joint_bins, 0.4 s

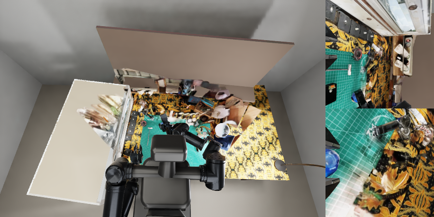R joints -27 -19 63 -86 -61 37 -39, 426 20 31, 54 25 -80, 42 -91 0, 46. L joints 66 5 -6 -124 0 -12 7, 198 203 142, 93 0 -37, 0 -100 0, 20. Camera -46 25 1405, 41 0 -91, 3 -100 1

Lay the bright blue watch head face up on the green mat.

128 131 130 137 133 123 133 18 128 128 128 128 128 128 128 49
